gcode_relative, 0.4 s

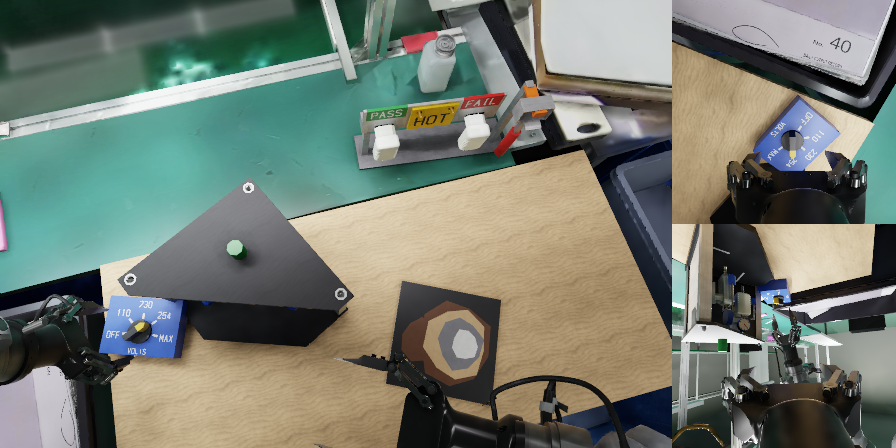R 314 111 268, 0 97 -26, -100 0 0, 87. L 315 446 94, 19 -14 -97, 64 77 1, 87. Camera 363 114 768, 28 7 -96, 23 -97 0

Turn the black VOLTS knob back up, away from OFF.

T1 G91 G1 X0.0 Y0.0 Z0.0 A0.0 B0.0 C0.0 S87.8
T2 G91 G1 X-7.1 Y5.6 Z38.2 A0.0 B0.0 C0.0 S87.4
